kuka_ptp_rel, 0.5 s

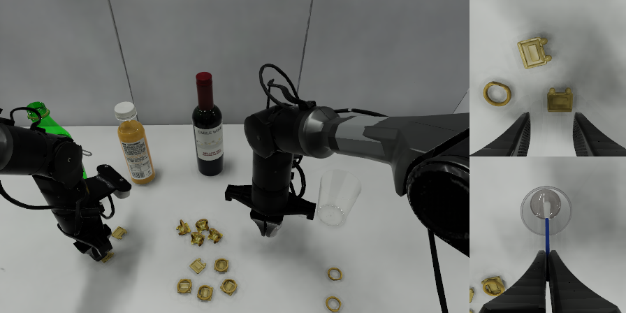R joints 35 123 -87 -1 62 50, 339 -84 58, -2 -1 -100, -30 -95 2, 1. L joints -16 109 -60 2 44 25, 313 221 35, -2 1 -100, -66 -75 0, 34. Camera -8 -31 561, 72 1 -69, 1 -100 0

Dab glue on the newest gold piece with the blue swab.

R: PTP_REL {A1 11.67, A2 1.42, A3 -5.07, A4 0.34, A5 1.97, A6 7.20}
R: GRIP(0.0)
L: GRIP(34.1)
